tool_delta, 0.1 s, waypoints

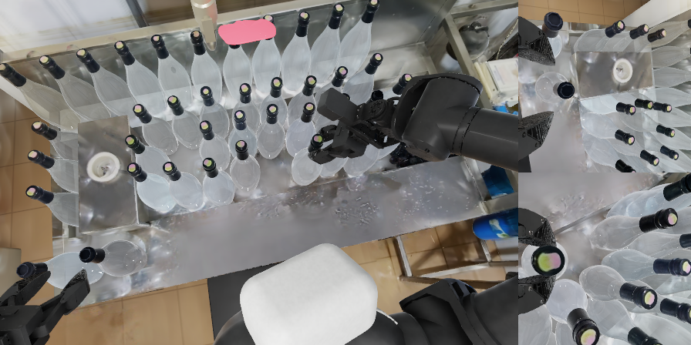R 139 767 298, -45 88 13, 31 2 95, 32. L -349 606 -7, -2 83 56, 100 -1 4, 60. Camera 944, 0 96 29, 100 0 0

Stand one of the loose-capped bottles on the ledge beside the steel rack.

R524503467498503498468 L500500500500499501499
